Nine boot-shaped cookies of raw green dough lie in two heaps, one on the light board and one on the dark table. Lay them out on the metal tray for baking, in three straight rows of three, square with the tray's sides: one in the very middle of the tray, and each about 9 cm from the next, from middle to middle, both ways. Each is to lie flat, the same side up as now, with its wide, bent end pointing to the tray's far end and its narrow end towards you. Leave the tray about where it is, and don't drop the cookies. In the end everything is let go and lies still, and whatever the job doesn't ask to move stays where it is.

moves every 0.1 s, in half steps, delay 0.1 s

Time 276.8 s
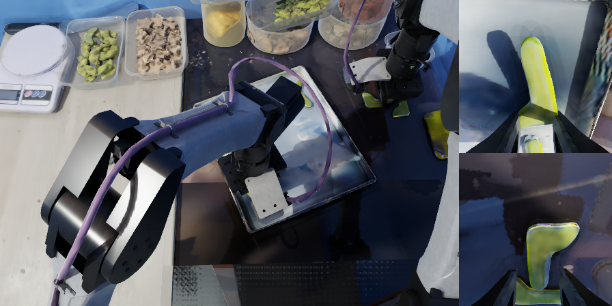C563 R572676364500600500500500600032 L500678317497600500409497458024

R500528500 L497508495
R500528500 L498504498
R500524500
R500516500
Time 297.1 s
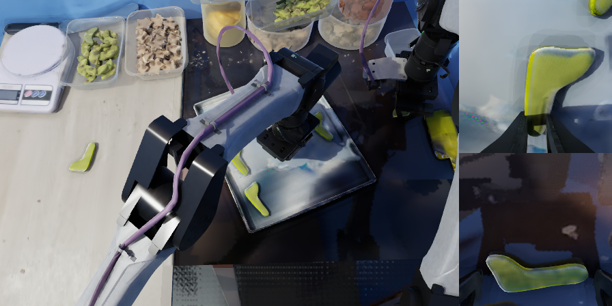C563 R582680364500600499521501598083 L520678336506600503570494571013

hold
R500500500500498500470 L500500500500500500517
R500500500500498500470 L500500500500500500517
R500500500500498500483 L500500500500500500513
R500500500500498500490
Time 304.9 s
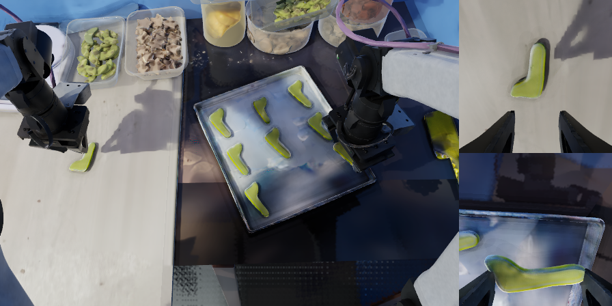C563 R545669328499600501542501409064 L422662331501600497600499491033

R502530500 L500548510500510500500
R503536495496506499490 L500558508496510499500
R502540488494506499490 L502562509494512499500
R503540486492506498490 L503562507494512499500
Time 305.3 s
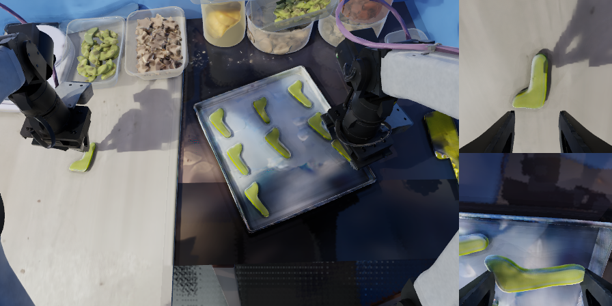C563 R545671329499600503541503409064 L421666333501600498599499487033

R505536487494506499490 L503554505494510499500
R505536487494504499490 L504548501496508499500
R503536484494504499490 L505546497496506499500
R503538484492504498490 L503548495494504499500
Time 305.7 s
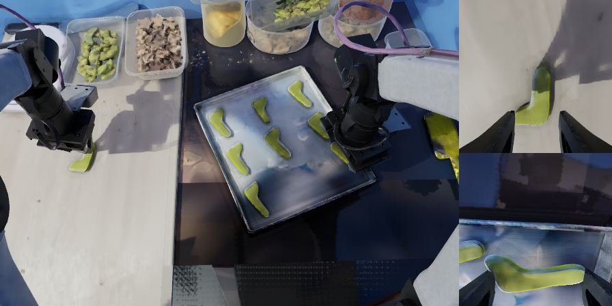C563 R545673329499600503540503409064 L421669334500600499599499485033

R505540485492504498490 L504550493494504499500
R505538487492502498490 L504548493494504499500
R503532484492502498490 L506542491492504498500
R503524484492502498490 L506536493494504499500
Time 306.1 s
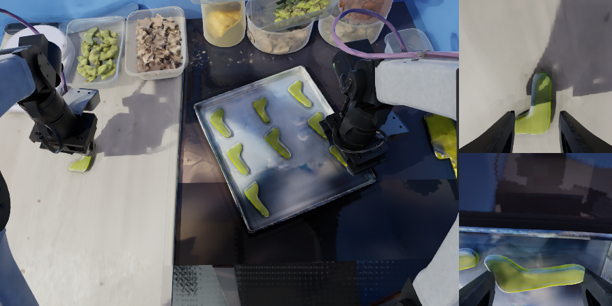C563 R545676329499600503540503408064 L421671334500600499599499485033

R503520484494502499490 L506532493494502499500
R504520482492502498490 L504530493494502499500
R504520482492502498490 L504530491492502498500
R504520482492502498490 L504530491492502498500
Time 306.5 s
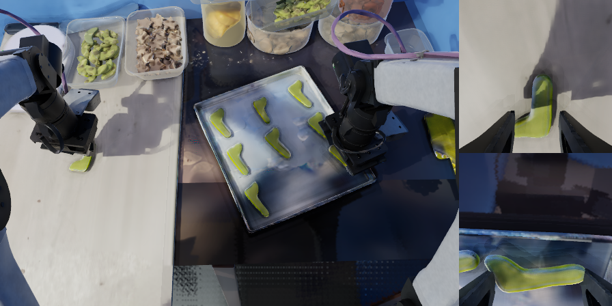C563 R545677329499600502540503408064 L421673334501600498599499485033

R504518482492502498490 L504528491494502499500
R504512489 L504516493
R503504496 L500506498
hold
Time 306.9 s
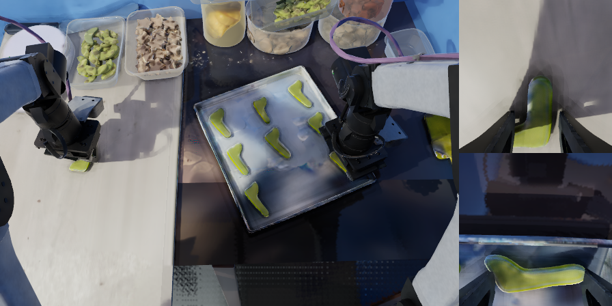C563 R546679327499600500539500408064 L421675333501600496599498484033

hold
hold
hold
R500500500500500500516 L500500500500500500473
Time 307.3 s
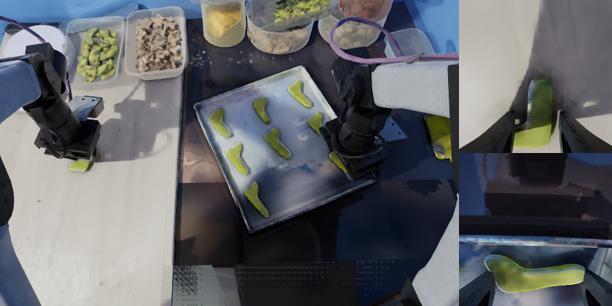C563 R546679327499600500539500408064 L421675333501600496599498484033

R500500500500500500516 L500500500500500500473
R500500500500500500512 L500498500500500500487
L500498500500500500490
L500500500500500500490
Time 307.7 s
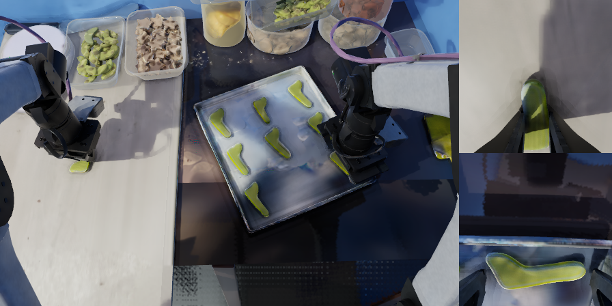C563 R546679327499600500539500408079 L421675333501600496599498484018

L500500500500500500490
R500476500 L500476500
R500452500 L500450500
R507430506 L515436499500516500490
R511410517 L529428496500534500490
R523402525506500501500 L553440489500546500490
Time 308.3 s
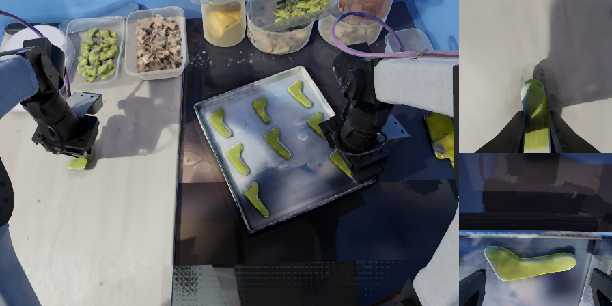C563 R546673328500600498538498408079 L422672333501600495598498479017

R534406523 L574448487502554500490
R542410523 L584458487504556501490
R546412524500494500500 L585468483504556501490
R532432515500492500500 L559474484502540500490
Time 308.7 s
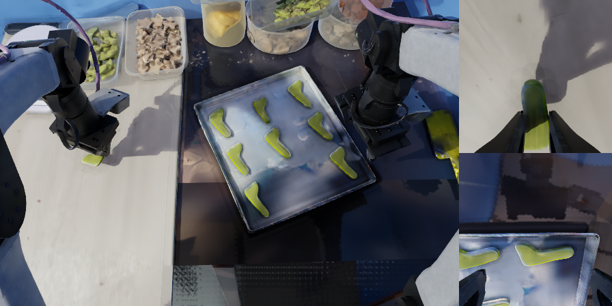C563 R553661334499600500535501406079 L435669332500600494588497453017

R532444513498492500500 L558476486504540501490
R536454514496490499500 L564474487504542499490
R545462528498492500500 L577474483506548499490
R552478533498492500500 L591472486506554499490
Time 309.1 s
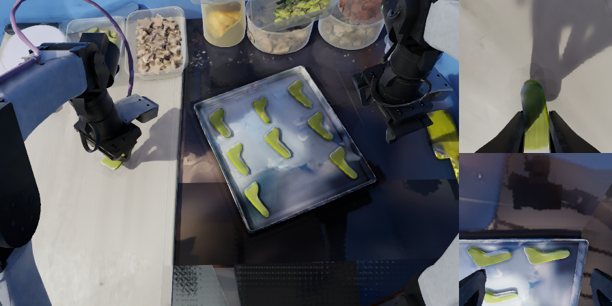C563 R561653339499600501535501406079 L447669329499600493574496432017

R546492526496492499500 L591472486506556499490
R536494522496490499500 L586474489506554499490
R525490519498488500500 L584474489507554497490
R519488518500490498500 L586474491507554497490
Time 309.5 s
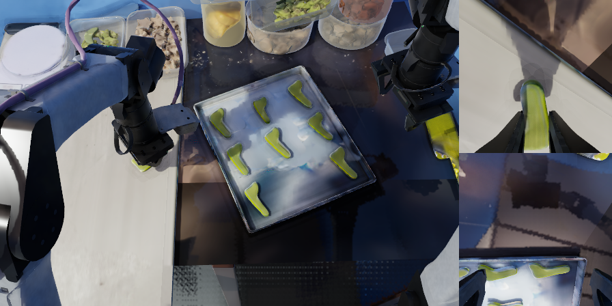C563 R566654342499600499535500406079 L459669326498600493554495416017

R512488511502490498500 L588474492507554497490
R505490505500492498500 L589474494507554497490
R503490505500494498500 L589478492504554499490
R503490505 L586486487500554500490
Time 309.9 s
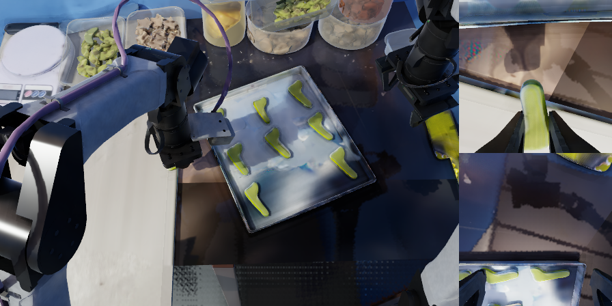C563 R568654343499600499537499407079 L476666325498600498525498403017

R503490507502494498500 L585494485498554502490
R503490505502494498500 L582498480498554502490
R503492505 L582498478498554502490
R502494502 L582494480498556502490
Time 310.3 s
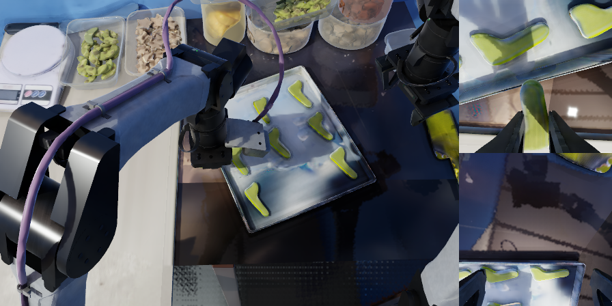C563 R568653343499600500538500408079 L488666324498600498501498400017

L583494483498556502490
L584494481498556502490
L580496478497554504490
L581496476495556503490
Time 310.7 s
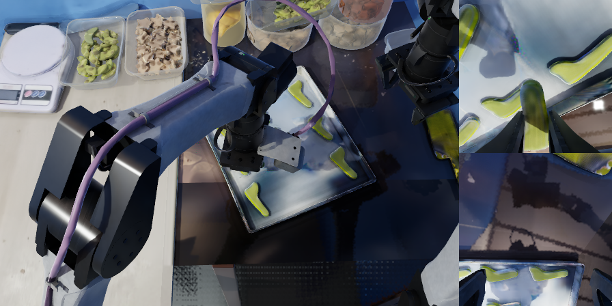C563 R568653343500600499539500408079 L505666322498600500469500405017

L574496477495552503490
L564496479495548505490
L550496478495540505490
L537498479495536505490
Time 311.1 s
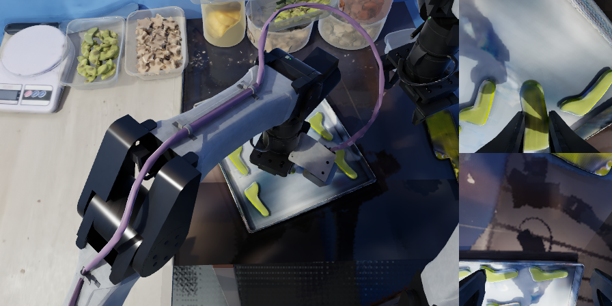C563 R568653343500600499539500408079 L515666321498600501450500414017

L527502479495532505490
L520504482495528505490
L517504485497524504490
L515502485497522504490
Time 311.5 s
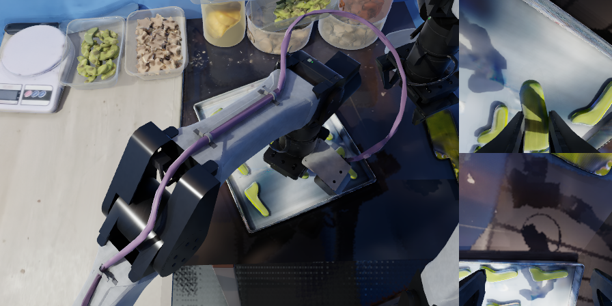C563 R568653343500600499539500408079 L520667320498600500438499422017

L515502487497524504490
L515504489497528504490
L515506489497532504490
L509506488497528504490
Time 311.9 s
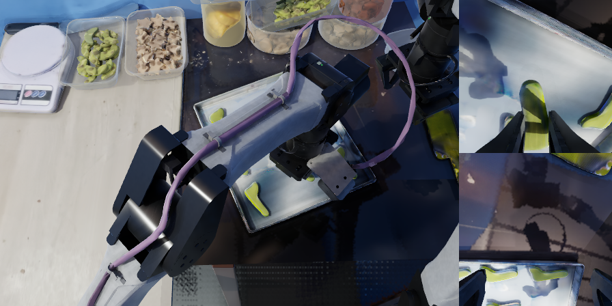C563 R568653343500600499539500408079 L523668320498600501428499431017

L504502489497520504490
L500498488497512504490
L500496490497508504490
L500498492
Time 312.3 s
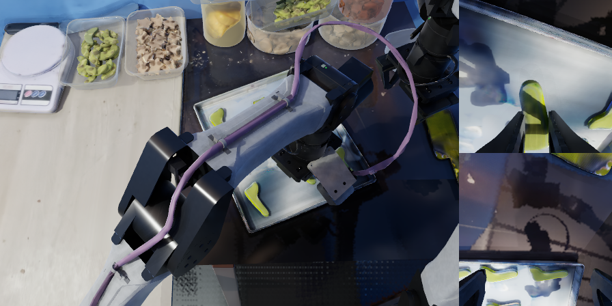C563 R568653343500600499539500408079 L523669319497600501424498435017

L500498492
L498500491
L498500491
L499500496
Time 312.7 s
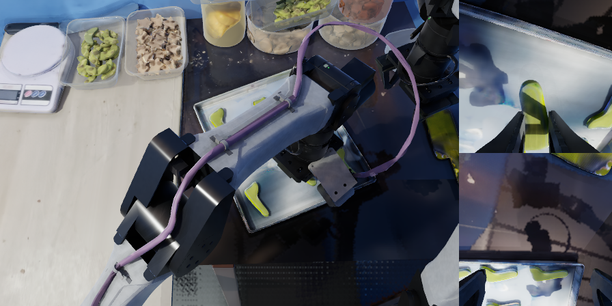C563 R568653343500600499539500408079 L523668318496600500423497436017

hold
hold
hold
hold
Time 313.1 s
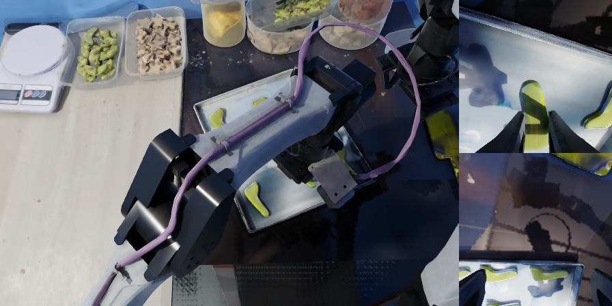C563 R568653343500600499539500408079 L523668318496600499423496437017

L500514502500506498490
L500528500500512498490
L500530500500512498490
L502530500502516498490
L505526503503518496490
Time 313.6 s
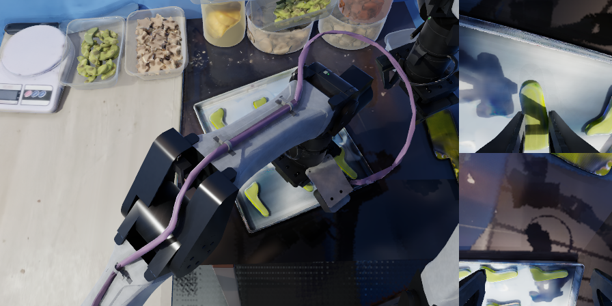C563 R568653343500600499539500408079 L522672318495600499419495441017

L504524501503516496490
L504522501503512496490
L506522501503508496490
L507520504
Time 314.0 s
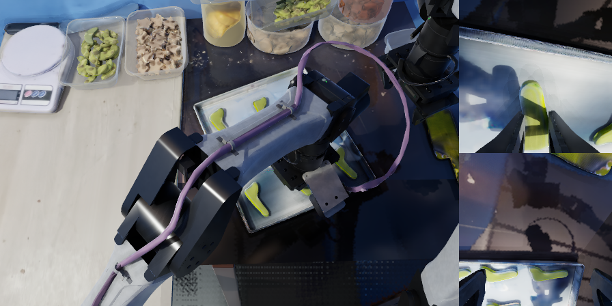C563 R568653343500600499539500408079 L522675317495600499416495446017

L505520503
L504522501
L502518500
L502514500
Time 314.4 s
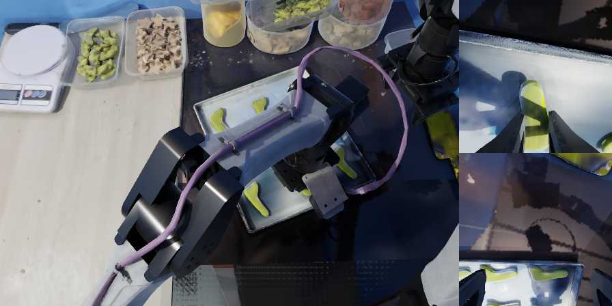C563 R568653343500600499539500408079 L523677318496600500416497447017

L502510500
L500510498
L500510498
L500510498
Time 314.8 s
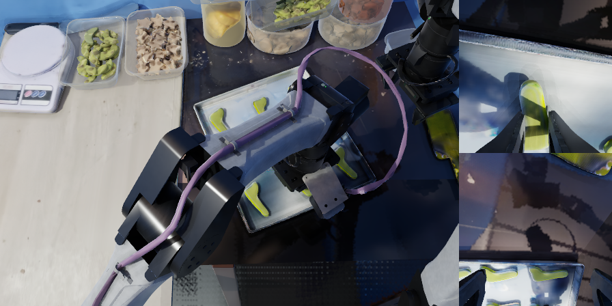C563 R568653343500600499539500408079 L523678318497600500415497447017

L500506500
L500504500
hold
L500502500500500500516
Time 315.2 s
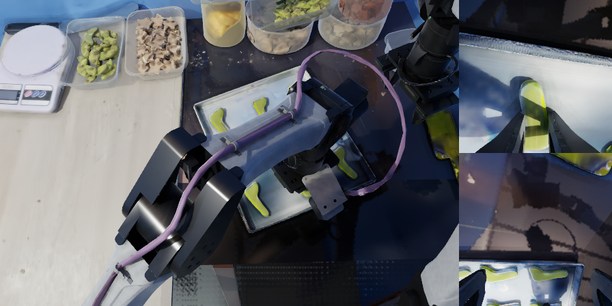C563 R568652344500600500539500408079 L523678318497600500415497447018

L500500500500500500516
L500500500500500500513
hold
hold
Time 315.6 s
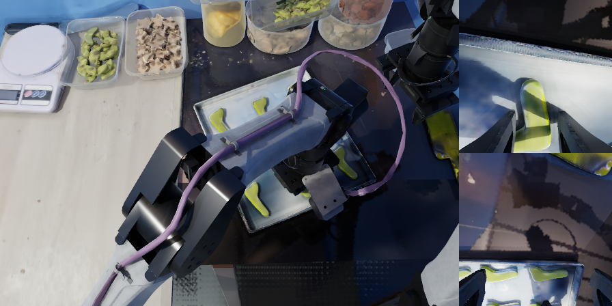C563 R568652344500600500539500408079 L523678318497600500415498447032

hold
L498476498
L498452498
L485430495
L475410495
L446396487
L420380481503498496500
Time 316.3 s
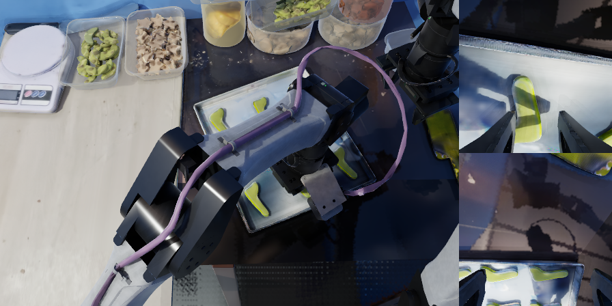C563 R568652344500600500539500408079 L519672315495600498415494448032

L410384483503496496500
L412398490505496495500
L417418489505496495500
L441442490
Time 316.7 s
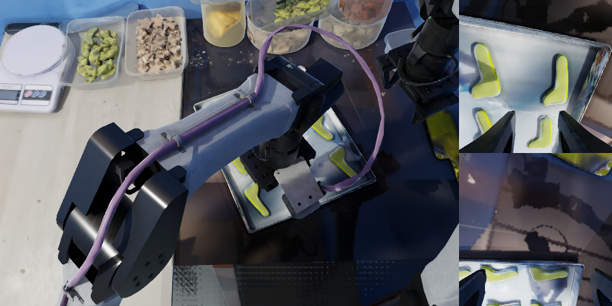C563 R568652344500600500539500408079 L506661312495600498416495446032

L440448492505498497500
L434450492505498495500
L421452488505498497500
L418452491508496493500
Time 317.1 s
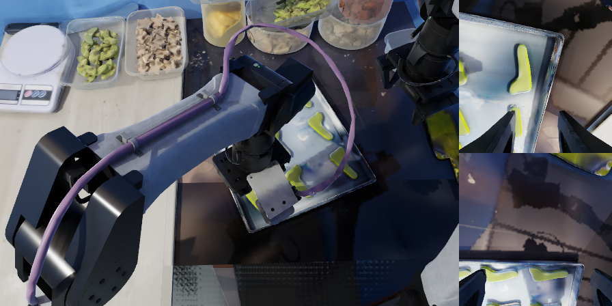C563 R568652344500600500539500408079 L496657308493600496416492446032

L422458492510496492500
L428468491509496494500
L453472498509498494500
L463474502509500494500
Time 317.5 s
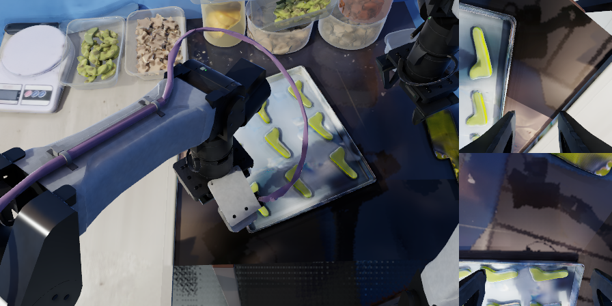C563 R568652344500600500539500408079 L484655305494600496418493444032

L467476503509500494500
L461476500507498495500
L465474503507498495500
L473474505507498495500
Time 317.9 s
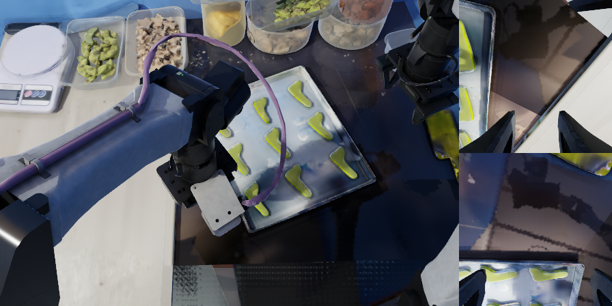C563 R568652344500600500539500408079 L479655304495600496418494444032

L479476504507498495500
L481478502507498495500
L481478502509498496500
L479476502509498496500
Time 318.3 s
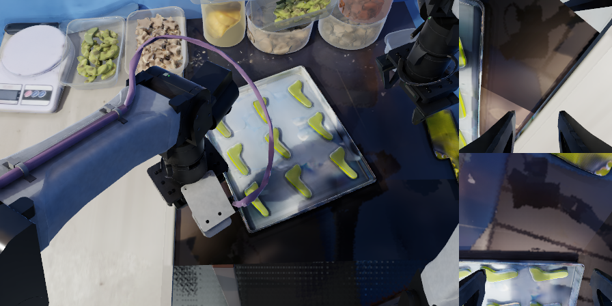C563 R568652344500600500539500408079 L476655303495600496418494444032

L479476504509498496500
L482476507507498495500
L488476508507498495500
L492478507507498495500
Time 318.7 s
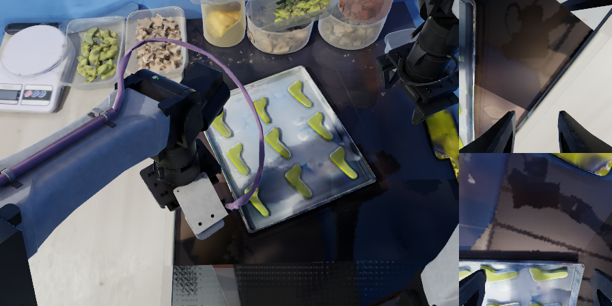C563 R568652344500600500539500408079 L474655303495600497418494444032

L495478505507498495500
L495478505507498495500
L495478505507498497500
L495480503507498497500
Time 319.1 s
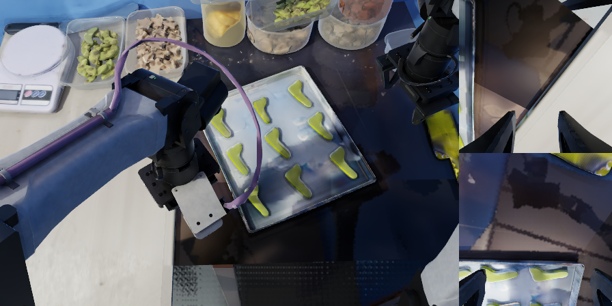C563 R568652344500600500539500408079 L474653303496600498418496443032

L498488502
L498496502
hold
hold
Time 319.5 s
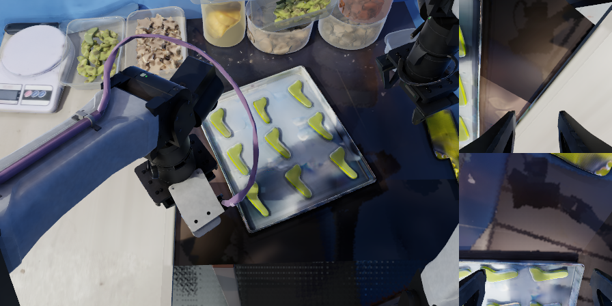C563 R568652344500600500539500408079 L474652304497600500418498443032

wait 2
R491502502500486500500
R483504505500470500500
R468508508500456500495
R450512512500448500495
R436516515498444500492
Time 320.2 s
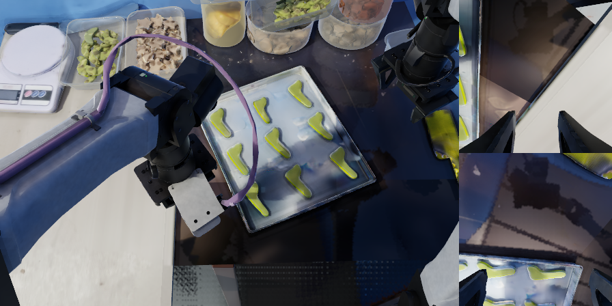C563 R565652344500600500552501415074 L473652304497600501418498443032

R431522518498444500494
R430526522498446500491
R430534520494446499494
R430538520494446499492
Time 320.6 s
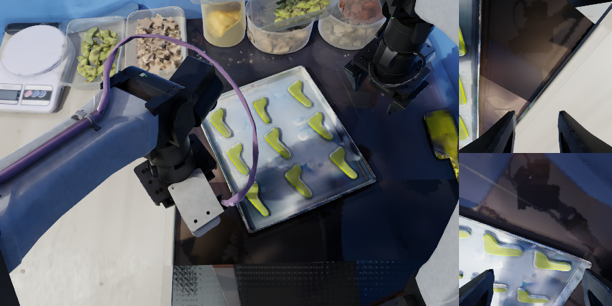C563 R553653346500600501573501432064 L473652304497600501418498443032

R428538520494446499494
R428536520494446499491
R428536520494446499494
R429536518494446499491
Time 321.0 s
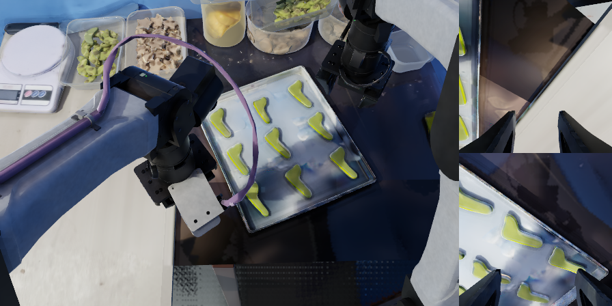C563 R541656350499600502590501457052 L473652304497600501418498443032

R429538516494446499494
R430538514494446499491
R430540514494446499494
R428540514492446498491
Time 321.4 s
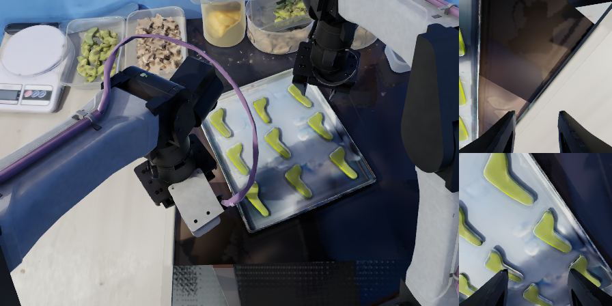C563 R529658354499600503598502481040 L473652304497600500418498443032

R428540514493444496494
R432540510493448496492
R444540503491454496494
R457538499489460496500
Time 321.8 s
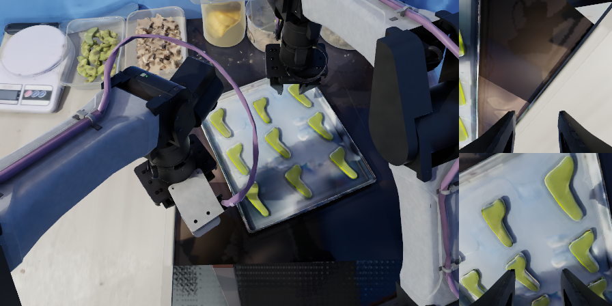C563 R519660358498600504600502503031 L473652304497600500418498443032

R475534495489472496500
R479534494489474496500
R482534490489474496500
R479534494491474496500
